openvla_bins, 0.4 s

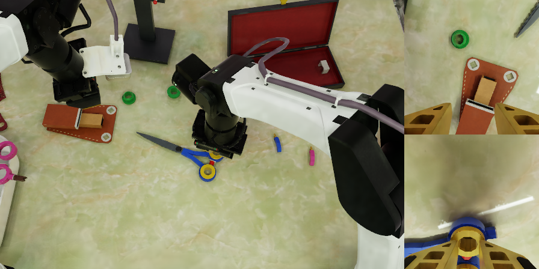R 31 32 735, -2 44 90, 95 30 -12, 17. L -210 -88 676, 14 26 96, 22 93 -28, 36. Camera 707, 4 -42 -91

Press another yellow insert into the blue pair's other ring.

139 105 101 151 123 116 49 128 128 128 128 128 128 98
